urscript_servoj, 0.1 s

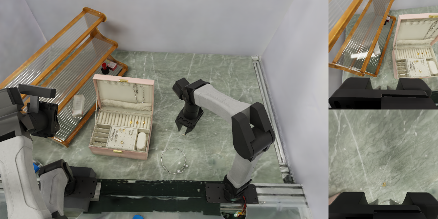R joints 33 102 74 -62 2 66, 234 -116 61, 2 -4 -100, -54 -84 2, 27. L joints 28 38 49 -68 21 28, 147 326 239, 63 -11 -77, -16 -99 0, 16. Camera -183 -2 922, 52 -3 -85, 1 -100 4
servoj([0.5700, 1.7761, 1.2842, -1.0827, 0.0421, 1.1438]) # right
rq_move(162) # right
servoj([0.4946, 0.6608, 0.8629, -1.1784, 0.3724, 0.4865]) # left
rq_move(200) # left

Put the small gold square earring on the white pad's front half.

servoj([0.5516, 1.7839, 1.2720, -1.0591, 0.0352, 1.1455]) # right
rq_move(164) # right
rq_move(199) # left
